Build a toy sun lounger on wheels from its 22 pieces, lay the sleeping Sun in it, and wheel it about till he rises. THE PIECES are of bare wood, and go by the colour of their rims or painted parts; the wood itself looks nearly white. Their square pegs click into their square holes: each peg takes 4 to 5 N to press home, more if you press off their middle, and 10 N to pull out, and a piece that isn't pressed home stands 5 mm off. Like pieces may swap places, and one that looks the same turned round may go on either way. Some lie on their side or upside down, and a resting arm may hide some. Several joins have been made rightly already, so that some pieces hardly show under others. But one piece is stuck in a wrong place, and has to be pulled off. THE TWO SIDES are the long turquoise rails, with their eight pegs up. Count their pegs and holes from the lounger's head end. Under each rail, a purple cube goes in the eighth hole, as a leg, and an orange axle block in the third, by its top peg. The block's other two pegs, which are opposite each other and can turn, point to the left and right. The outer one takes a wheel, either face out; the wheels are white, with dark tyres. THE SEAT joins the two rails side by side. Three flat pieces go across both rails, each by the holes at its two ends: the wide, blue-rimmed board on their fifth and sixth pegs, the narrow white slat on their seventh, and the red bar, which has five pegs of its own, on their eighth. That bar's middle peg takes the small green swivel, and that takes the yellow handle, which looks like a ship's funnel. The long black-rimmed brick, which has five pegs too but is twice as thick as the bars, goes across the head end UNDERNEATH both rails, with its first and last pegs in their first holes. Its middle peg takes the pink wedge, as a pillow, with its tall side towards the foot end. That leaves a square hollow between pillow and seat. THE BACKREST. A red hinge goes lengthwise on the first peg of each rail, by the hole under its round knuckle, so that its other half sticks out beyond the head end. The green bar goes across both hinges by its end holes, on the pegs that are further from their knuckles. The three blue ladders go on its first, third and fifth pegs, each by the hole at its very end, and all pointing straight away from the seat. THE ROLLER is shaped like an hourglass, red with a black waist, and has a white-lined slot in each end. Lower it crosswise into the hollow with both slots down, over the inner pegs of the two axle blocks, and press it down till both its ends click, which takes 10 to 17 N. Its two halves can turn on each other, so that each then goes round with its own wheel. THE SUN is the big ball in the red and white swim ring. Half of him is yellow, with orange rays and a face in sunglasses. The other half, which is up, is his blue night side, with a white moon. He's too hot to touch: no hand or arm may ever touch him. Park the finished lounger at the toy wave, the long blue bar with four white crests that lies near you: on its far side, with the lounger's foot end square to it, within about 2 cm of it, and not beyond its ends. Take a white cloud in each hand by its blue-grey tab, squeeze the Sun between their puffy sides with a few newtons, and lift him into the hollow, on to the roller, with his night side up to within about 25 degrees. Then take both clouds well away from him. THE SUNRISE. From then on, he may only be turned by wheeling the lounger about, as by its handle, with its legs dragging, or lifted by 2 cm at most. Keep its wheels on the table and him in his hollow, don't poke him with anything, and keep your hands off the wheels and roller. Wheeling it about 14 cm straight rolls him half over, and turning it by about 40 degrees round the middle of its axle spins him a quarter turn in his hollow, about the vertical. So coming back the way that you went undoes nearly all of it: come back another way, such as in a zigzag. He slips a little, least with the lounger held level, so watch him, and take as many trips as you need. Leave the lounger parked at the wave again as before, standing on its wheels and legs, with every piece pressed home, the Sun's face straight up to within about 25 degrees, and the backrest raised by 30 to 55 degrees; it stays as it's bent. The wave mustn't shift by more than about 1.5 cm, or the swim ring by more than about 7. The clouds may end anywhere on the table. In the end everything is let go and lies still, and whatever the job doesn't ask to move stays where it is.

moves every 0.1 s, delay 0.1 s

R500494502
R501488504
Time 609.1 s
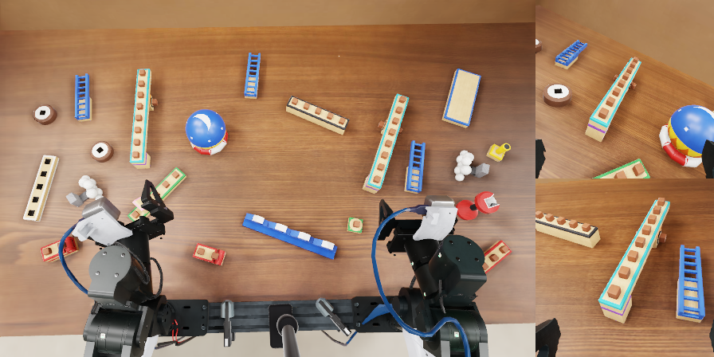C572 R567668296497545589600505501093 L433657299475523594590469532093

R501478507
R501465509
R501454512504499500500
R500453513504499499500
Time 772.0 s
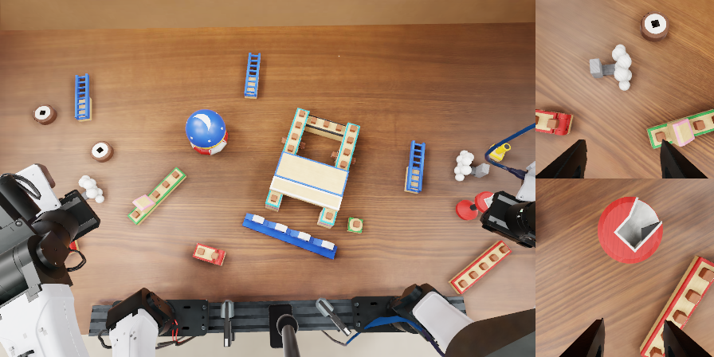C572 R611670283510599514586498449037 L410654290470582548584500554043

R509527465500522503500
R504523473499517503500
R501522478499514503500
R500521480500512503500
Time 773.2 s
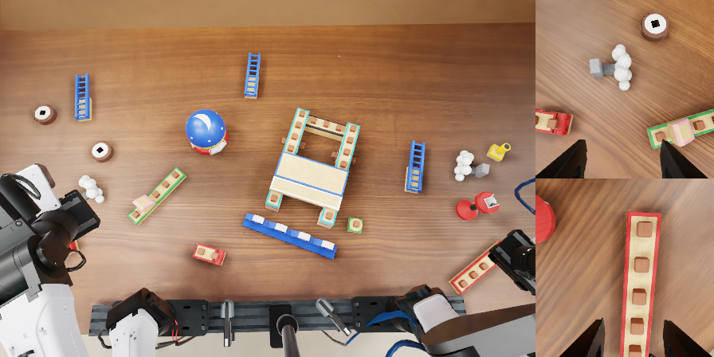C572 R618680267516598511561499421037 L410654290470582548584500554043

R494515491499504503500
R493513493499503504500
R493511495499502503500
R494511496499502503500
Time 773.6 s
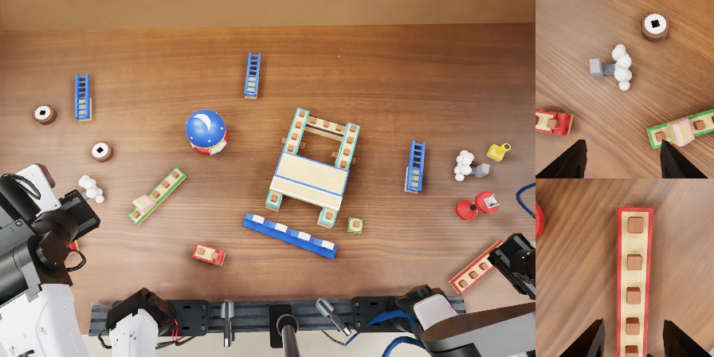C572 R618681266517598511559499419037 L410654290470582548584500554043

R494511496499502503500
R494511496499502503500
R494509496499501503500
R497506497
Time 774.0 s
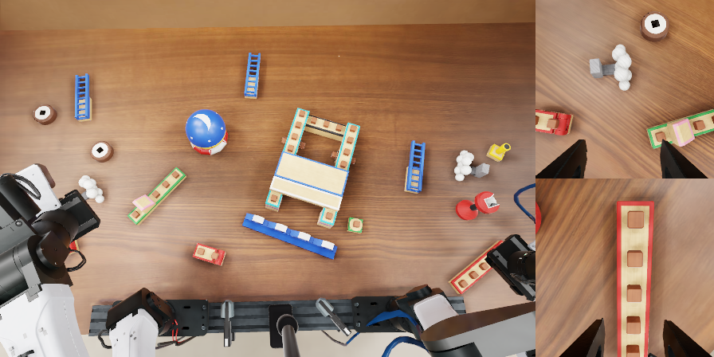C572 R617682265515598510558500418037 L410654290470582548584500554043

R498504499
R499503500
R499502500
hold
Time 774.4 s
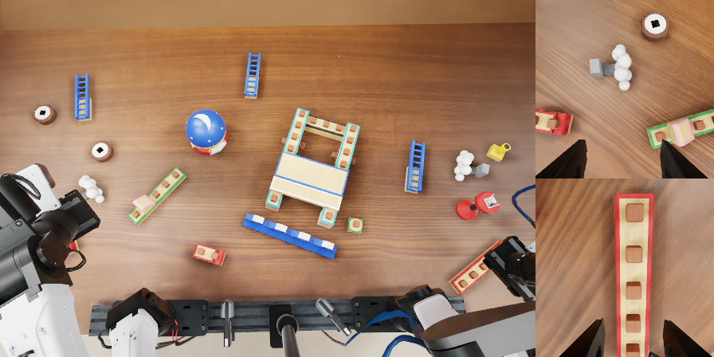C572 R616683265514598510557500418037 L410654290470582548584500554043

hold
R500509499500500501500
R500518498499500502500
R498516498498500503500
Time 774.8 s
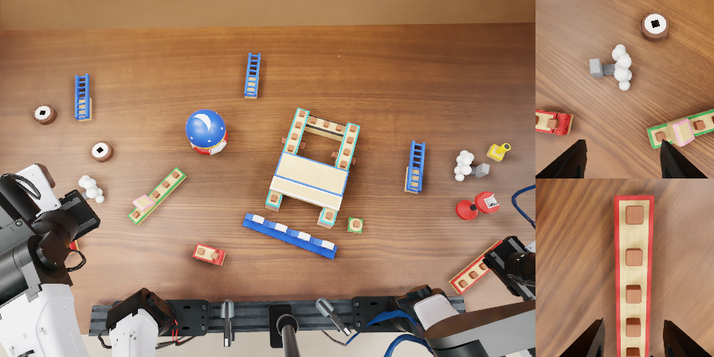C572 R617685265514598510557500418037 L410654290470582548584500554043

R497515500
R501512502
R500512502500499500500
R499511501
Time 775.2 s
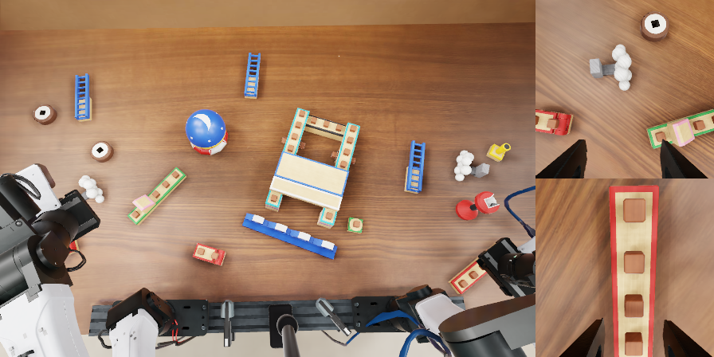C572 R617690265513599509557500418037 L410654290470582548584500554043

R499509501
R499509502
R499508502
R502505502500499500500
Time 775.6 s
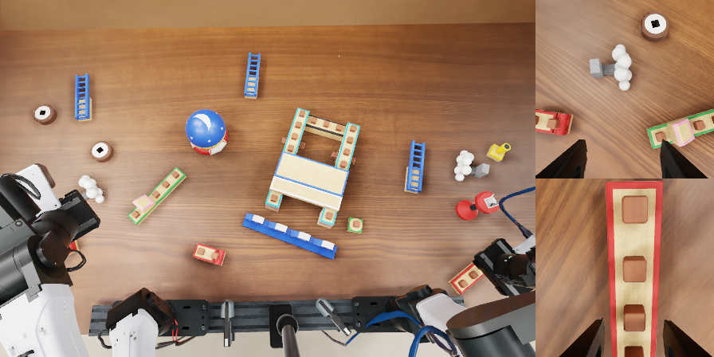C572 R617693265513599509557500418037 L410654290470582548584500554043

R504503503500499498500
R504501503
hold
hold
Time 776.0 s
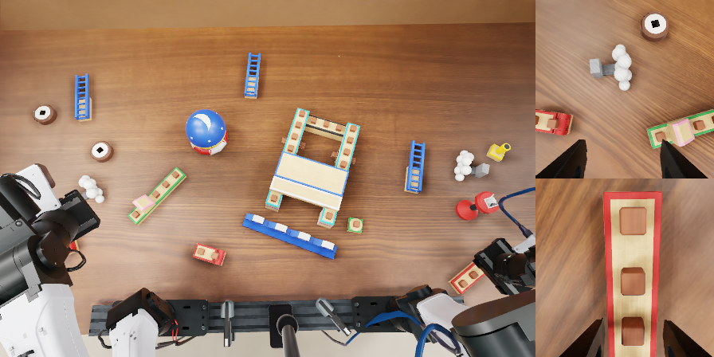C572 R618694265514598510557500418037 L410654290470582548584500554043

hold
R499500501500499500463
R499500501500499500463
R500500500500500500488
